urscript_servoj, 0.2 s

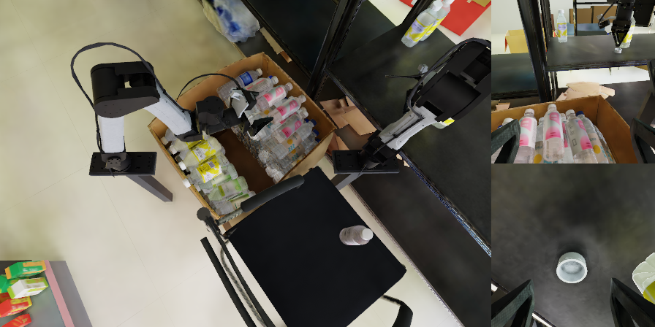R joints -47 87 53 -56 0 -45, 163 -575 50, -2 0 -100, -3 -100 0, 67. L joints -75 114 37 68 -10 -2, 150 -56 100, 42 -90 -14, -91 -42 0, 97. Camera -291 2 829, 33 -1 -94, -1 -100 0
servoj([-0.8190, 1.5172, 0.9166, -0.9834, 0.0049, -0.7890]) # right
rq_move(82) # right
servoj([-1.3149, 1.9821, 0.6515, 1.1844, -0.1781, -0.0275]) # left
rq_move(3) # left

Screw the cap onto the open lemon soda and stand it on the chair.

servoj([-0.8265, 1.5406, 0.8903, -0.9425, 0.0014, -0.7989]) # right
rq_move(79) # right
rq_move(0) # left
